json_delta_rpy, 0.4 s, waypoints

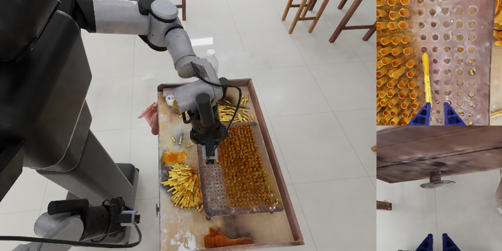R 161 -186 -26, 54 27 -80, 8 -96 -28, 10. L 435 22 120, 21 -13 -97, -98 -5 -20, 14. Camera 356 -321 825, -1 53 -85, 100 2 0

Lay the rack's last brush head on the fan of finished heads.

{"right": {"position": {"x": 0.2, "y": 0.0, "z": -0.1}, "rotation": {"roll": 0.1, "pitch": 0.1, "yaw": 0.0}, "grip": 0.09}, "left": {"position": {"x": 10.1, "y": 6.3, "z": -2.3}, "rotation": {"roll": -0.1, "pitch": -0.1, "yaw": 2.4}, "grip": 0.12}}
